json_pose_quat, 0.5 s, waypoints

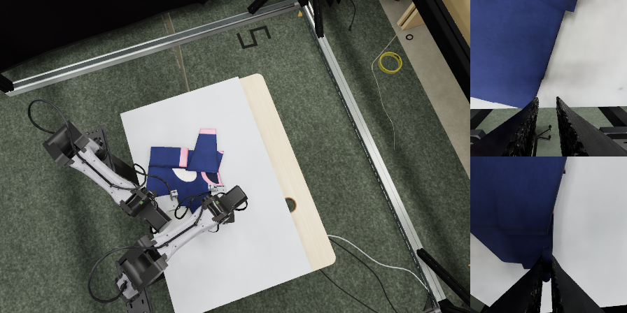R 360 -121 35, 0 -1 -100, 97 -26 0, 12. L 149 -22 33, -1 1 -100, -4 -100 -1, 29. Camera 383 -209 1218, 8 23 -97, 94 -33 0
{"right": {"position": [0.360, -0.121, 0.035], "rotation": [0.005, 0.792, 0.610, -0.002], "gripper": 0.012}, "left": {"position": [0.149, -0.022, 0.033], "rotation": [0.003, -1.000, 0.021, 0.004], "gripper": 0.029}}

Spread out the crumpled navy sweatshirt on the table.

{"right": {"position": [0.358, -0.121, 0.034], "rotation": [0.002, 0.792, 0.610, -0.005], "gripper": 0.000}, "left": {"position": [0.149, -0.021, 0.035], "rotation": [0.001, -1.000, 0.021, 0.007], "gripper": 0.030}}
